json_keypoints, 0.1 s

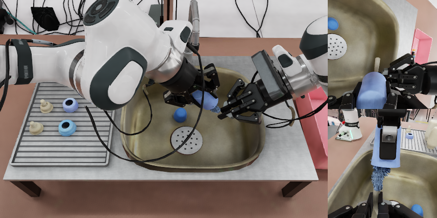R 398 -142 268, -13 80 -59, 97 22 9, 13. L 399 -90 332, 13 -57 -81, 17 -79 59, 44. Camera -1 7 873, 56 1 -83, 2 -100 0
{"right": {"points": [413.4, -237.6, 338.4, 382.0, -145.2, 266.6, 413.6, -138.1, 269.4]}, "left": {"points": [383.2, -21.9, 429.4, 404.6, -115.5, 350.8, 393.7, -65.1, 313.5]}}

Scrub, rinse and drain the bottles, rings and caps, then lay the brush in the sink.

{"right": {"points": [411.3, -228.3, 349.2, 384.4, -135.7, 277.1, 403.8, -130.9, 278.8]}, "left": {"points": [383.0, -21.5, 430.4, 401.2, -99.5, 340.3, 397.1, -80.6, 326.3]}}
